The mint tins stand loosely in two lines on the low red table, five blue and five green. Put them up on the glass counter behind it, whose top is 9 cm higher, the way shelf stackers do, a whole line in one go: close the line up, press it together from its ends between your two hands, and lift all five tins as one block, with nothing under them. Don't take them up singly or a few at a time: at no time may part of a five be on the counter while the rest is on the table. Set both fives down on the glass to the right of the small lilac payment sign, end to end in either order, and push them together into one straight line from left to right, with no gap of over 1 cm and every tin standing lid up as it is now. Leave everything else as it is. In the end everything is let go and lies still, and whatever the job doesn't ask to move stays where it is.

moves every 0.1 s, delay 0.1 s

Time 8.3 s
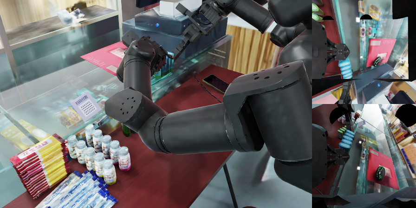C535 R509636528436576487533542585000e612586493 L490636504496576564569456557000e495596377

R475504496498499502500 L493502515501503499500
R478504495498499502500 L498503513501503499500
R480503493498498502500e488492500 L501501512501503499500
R484500492498498502500e492492501 L505498510501503499500e500487507
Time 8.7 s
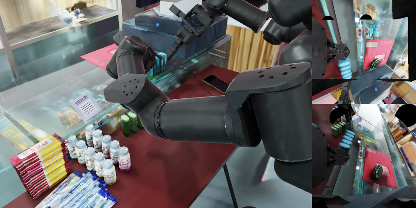C535 R502639531436576488535542584000e605584492 L482639509497577564570456556000e495589382

R489501490498497502500 L509498508502502499500e499492503
R491502489498497502500 L512499507502502500500
R491503488498498502500 L514502505502503499500
R491503489498498502500 L514501506502503498500
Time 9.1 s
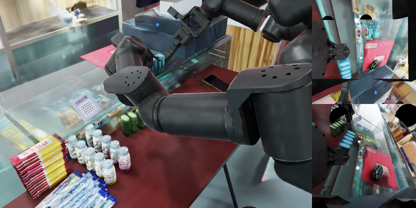C535 R501640532436576488534542584000e604582493 L481641509496577564570457556000e495587383

R491504487498498502500 L513501505502503498500
R491503487498498502500 L512502506
R491502487498497502500 L512501505
R490499487498497502500 L512498505
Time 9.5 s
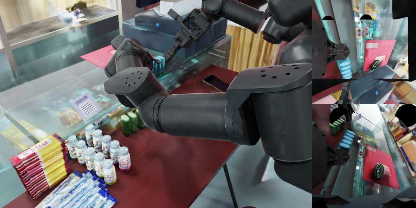C535 R501643532436576488535543584000e604583492 L481643509497576565571456555000e496587383

R491499488498498502500 L513496505
R492499488498498501500 L513496505
R492499487499497501500 L513496505
R492499487499497501500 L513496505
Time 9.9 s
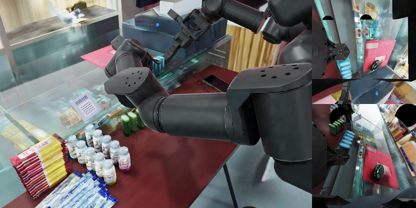C535 R501643532436576488534543584000e604583492 L481643509497576565571456555000e496587383

R492499487498498502500 L513496505
R492499487498498502500 L514496505
R492499487498497502500 L514496505
R492499487498497501500 L514496505e500496502
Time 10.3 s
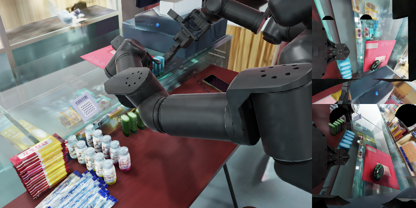C535 R501643532435575488534543584000e604584492 L481643509497576565571456555000e496587383

R493499487498497501500 L514496505e500496502
R492498487498498501500 L513496505
R492498487498498501500 L514496505
R492498487498497502500 L513496505
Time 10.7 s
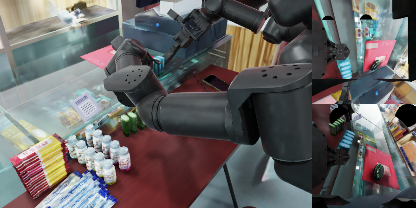C535 R501643532436576488535542584000e604583492 L481643509497576565571456555000e495586383

R495499493498497502500 L507498503
R498500498498497502500 L501499500
R501500502 L498499497
R504499506 L496499494
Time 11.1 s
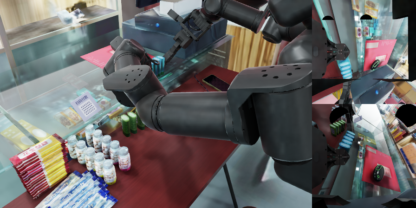C535 R501643532435574485531545584000e604583493 L481643509499576565571454554000e494586382

R510496502 L501497491
R514493494 L507495488
R525489482 L516489481
R534485476 L519484474
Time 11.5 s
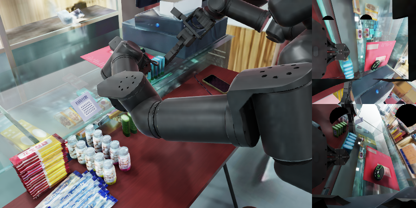C535 R505640530435574485531545584000e610584493 L481641504499576565571455554000e491589377

R538484470500501500500 L520483467501498498500
R537484464 L519482463502495497500
R521494463499502499500e533509495 L508491465503489495500
R505503467498504498500e520506496 L498498469504484492500
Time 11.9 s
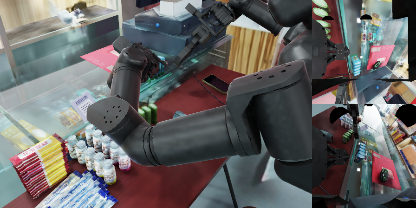C535 R519632516434574486534545583000e627590492 L486634489494575566563451560000e486598360

R498509465498503497500 L492503470503482491500
R496508466498503498500 L491503472503481491500
R493507466498504498500 L490502474504481491500
R492507465498503498500 L490504473504481491500
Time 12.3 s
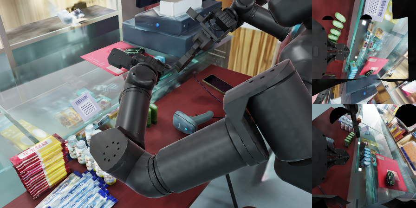C535 R517634504436576489540545580000e631593490 L481635478486573566540443572000e488607348

R492507463498503499500 L488504472503481491500
R493507464498503499500 L489504472503481491500
R493507463497503498500 L488503473504481492500
R492506464497503498500 L489503473504481492500
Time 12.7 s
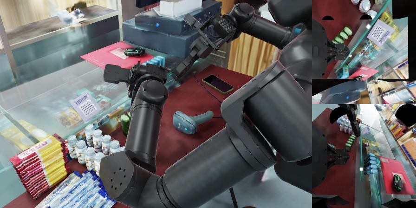C535 R514636490437578491547546576000e631599486 L474637465474573564507436576000e494616340

R492505463498503499500 L488504472503481491500
R493506463498503499500 L488503473503481491500
R493506462497503499500 L487502474504480492500e519516496
R492505463497503499500 L488503474504481492500e519515498
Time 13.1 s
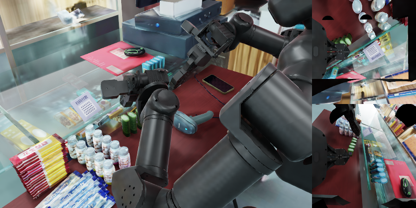C535 R512638478438578493551547572000e630605483 L468638455466573559481433572000e499621336

R493504466498503499500 L490504476503483491500
R493504470498503499500 L490502478503484493500
R495503478 L493501486502489495500
R497502484 L497502491501494497500
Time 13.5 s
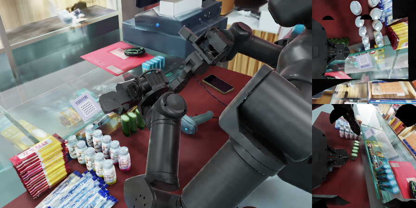C535 R509639467440579494555547569000e626610479 L464639445460575553457434562000e505625336

R499501493 L497500495501497499500
R499501496
hold
hold
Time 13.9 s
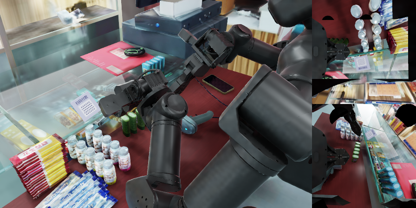C535 R509640464439579494555548568000e625612477 L463640443460576552454434560000e506626336

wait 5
R494509506500501500500 L500508501498500498500
R487518513 L499517502496500497500
R485524516 L498524502495501497500
R484525517500501499500 L498527503495501497500
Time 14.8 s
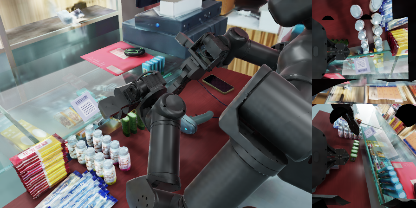C535 R505645467439579494556548568000e624612477 L463644444462578549452438562000e506626337

R487521513 L498523502496501498500
R489524509 L498525504
R490529509 L497531506498500499500
R495522505 L500526503
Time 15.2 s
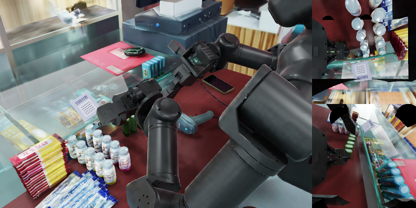C535 R499657473439579495557548567000e620613476 L462656446465581547451442565000e507627338

R494519502 L501521504
R492520501 L501521506
R495516500 L503520504
R493506496 L506510504
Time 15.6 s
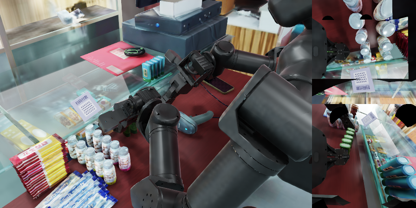C535 R497664473440580495557547567000e618614474 L462663448465582546451442565000e509628340

R490500493 L510503507
R492498495 L508501505e497498504
R493499497 L506501504e495497503
R493499497 L504499505
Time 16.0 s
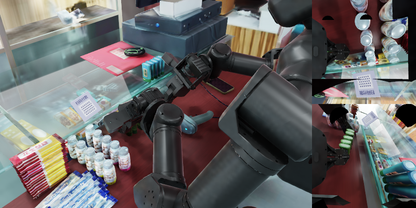C535 R494665471440580494557547567000e615615473 L465664450466582546450443565000e510628342

R493499495 L506499506
R495499498 L503500503
R496499498 L503501502
R495499497 L504500503
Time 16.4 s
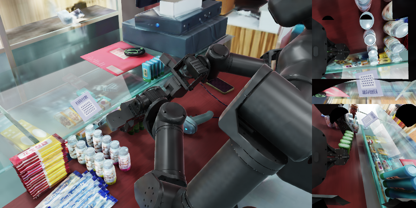C535 R492665470440580495557547567000e613616472 L467664451465582546450443565000e510628343

R493498496 L506500505
R493498494 L509500506
R493497492e495504494 L510500507e495497503
R494497492e496504494 L510501507e495496502
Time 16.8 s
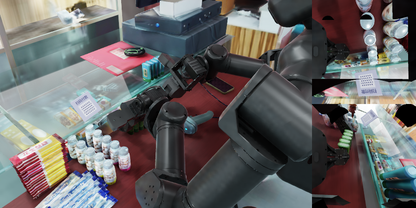C535 R491665470441581497558546567000e612616472 L466664451464582545449442564000e510628344

R495496491498499502500 L510501506500503499500
R496496491 L511502505500503499500
R495496491 L511502505
R495496491 L511501505
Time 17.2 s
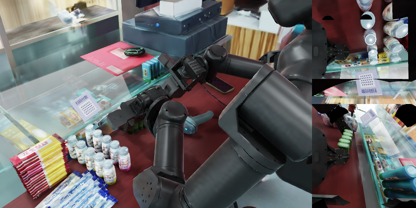C535 R491665471441581497559546567000e611616471 L466664452464582545449442564000e509627345

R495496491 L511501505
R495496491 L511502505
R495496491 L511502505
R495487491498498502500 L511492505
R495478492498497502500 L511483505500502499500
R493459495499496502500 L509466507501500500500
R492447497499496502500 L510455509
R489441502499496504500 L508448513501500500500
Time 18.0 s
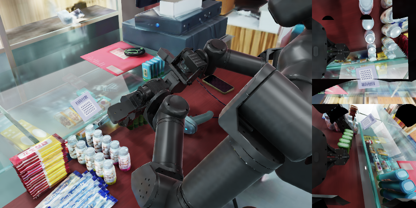C535 R492658470442582495558545568000e609614473 L467656451463582543448443564000e506624347

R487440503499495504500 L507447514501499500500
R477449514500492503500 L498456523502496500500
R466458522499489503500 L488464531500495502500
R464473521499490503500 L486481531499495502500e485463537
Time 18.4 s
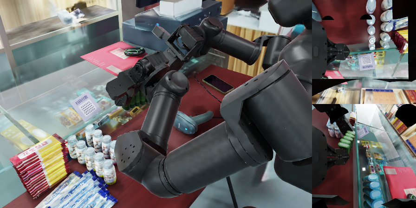C535 R487640476442581490552546572000e601605479 L464638456461582541442443558000e496613357

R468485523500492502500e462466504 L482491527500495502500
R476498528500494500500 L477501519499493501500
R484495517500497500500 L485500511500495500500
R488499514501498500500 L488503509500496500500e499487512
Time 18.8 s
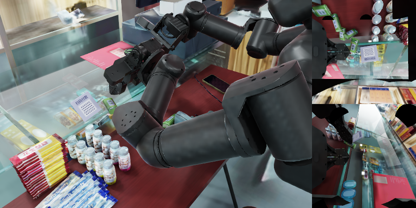C535 R475635485442579482542548577000e587591481 L459635467457582538439443554000e495604369

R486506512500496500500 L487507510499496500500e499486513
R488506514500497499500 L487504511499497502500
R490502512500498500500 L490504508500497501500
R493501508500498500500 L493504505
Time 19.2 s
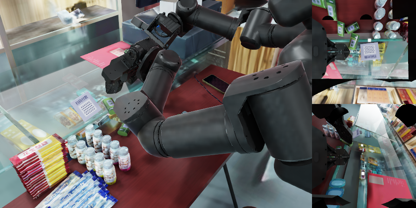C535 R470638489442579480539548579000e581583481 L454637471456582536436443551000e495600374

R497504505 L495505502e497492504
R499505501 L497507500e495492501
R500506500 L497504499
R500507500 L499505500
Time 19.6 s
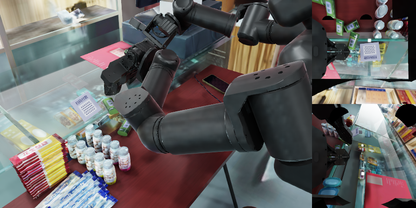C535 R469640491443579479538548579000e578580480 L453640472455582536436443551000e495599375

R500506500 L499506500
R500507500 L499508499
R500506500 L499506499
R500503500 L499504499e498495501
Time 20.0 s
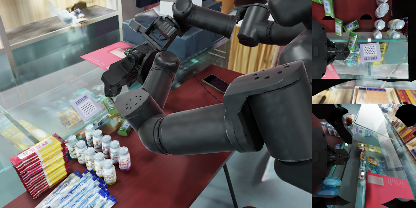C535 R468642491443579479537548579000e578580480 L453642472455582536436442551000e496599375

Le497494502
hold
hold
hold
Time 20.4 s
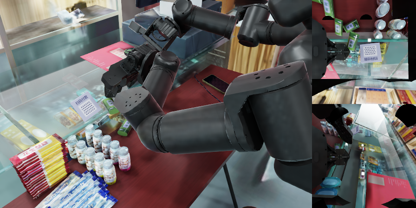C535 R468643491443579479538548579000e579581480 L453642473455582536436442550000e495598375

R507496494 L500492500
R515493488 L500484502
R526491483 L502475500498505502500
R532488480 L505471495497510503500
R530488482 L504475490496514505500
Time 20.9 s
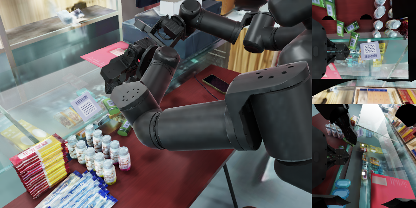C535 R475638485443580479538548579000e586588482 L454636471457583535438444555000e492594374

R527489486 L506480487495517505500e474481472
R525490488 L507485486494517505500e475479471
R524490489 L506482487495517506500
R520493493502501498500 L506488490494518505500
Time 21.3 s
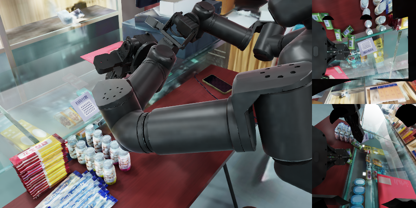C535 R486633478443579479538548579000e596596483 L456629466460583538457446572000e482588363

R515496497503502497500 L504493491494517505500
R510498498503502497500 L502495493495517505500
R509500500503502497500 L502497495494517504500e489483480
R509499500503501497540 L501497495494516504540e491481482
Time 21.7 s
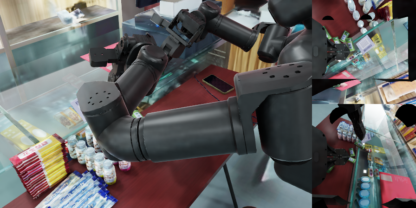C535 R491631477446582483542544580000e600598484 L458628462465585540480451585000e477584353

R509499500503502496540 L501495495495517505540
R508499501503502496540 L501498494495517505540
R508498500503502497536 L500498494494516505530
R508498502504502497524 L501498495494516504518
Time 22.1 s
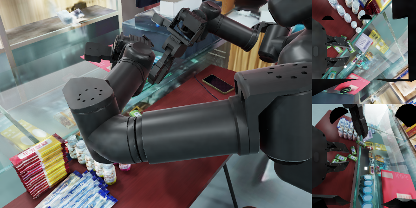C535 R494631477450586488546538580043e600597484 L459627459470586541506459591042e474578346

R509498500503502497514e507490508 L499497495495516504510
R509498500503502496505e507487510 L498497494494516505500
R509498503504501496500 L499498494494516505500
R508498501504501497500 L499497495494516504500
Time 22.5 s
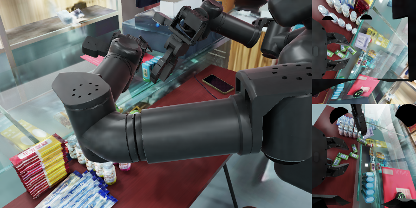C535 R498630477454588493550533580062e602595487 L460627457474588540531469590056e473573342

R508498502504502497500 L499498494494516504500
R508498500503502496500e506484510 L498497495495516505500
R508498500503502496500e507480512 L498498494494516505500
R509497504505502496500 L498498495494516504500
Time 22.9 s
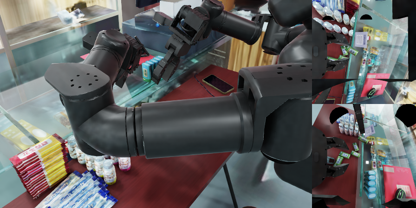C535 R500630476458591498554527580062e603592488 L461627454478590537554479581056e472568342

R509498502504502497500 L499497496495516504500
R508498500503502497500e504486507 L499497495494516505500
R509498501503502496500e504482509 L500497495494516505500
R509497503504502496500 L500497496495516504500e502494511
